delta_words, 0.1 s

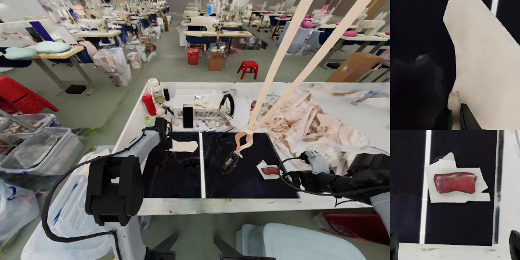R 419 459 132, 0 89 46, 100 -4 8, 98. L -178 600 345, -6 96 29, 99 2 15, 8. Camera 629, 1 78 63, 100 -1 0

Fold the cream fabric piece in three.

R right 0 tipaway 0 open 1 L right 28 up 88 away 9 tipaway 5 cw 12 tipleft 1 close 8
